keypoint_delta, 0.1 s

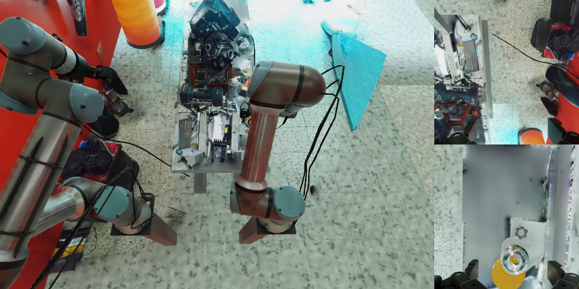R 227 1132 771, -1 100 0, -100 -1 -1, 88. L -403 587 561, 0 89 46, -100 1 -2, 87. Camera 1203, 2 88 47, 100 -2 0

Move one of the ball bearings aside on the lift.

R500501500495501501504501501
